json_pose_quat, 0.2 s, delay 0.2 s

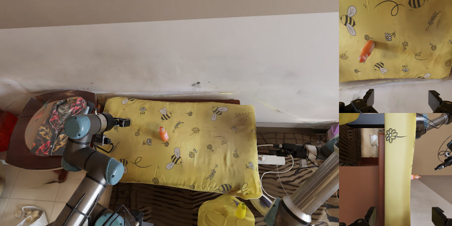R 462 -341 454, 5 100 0, 0 0 100, 88. L 440 405 827, 52 -8 -85, 14 99 -1, 87. Camera 19 20 1687, 46 16 -87, 9 -99 -13
{"right": {"position": [0.462, -0.341, 0.454], "rotation": [0.020, 0.017, 0.707, 0.707], "gripper": 0.088}, "left": {"position": [0.440, 0.405, 0.827], "rotation": [0.270, 0.067, 0.960, -0.022], "gripper": 0.087}}

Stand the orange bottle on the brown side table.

{"right": {"rotation": [0.020, 0.018, 0.707, 0.707]}, "left": {"position": [0.474, 0.334, 0.712], "rotation": [0.314, 0.155, 0.935, -0.060], "gripper": 0.088}}
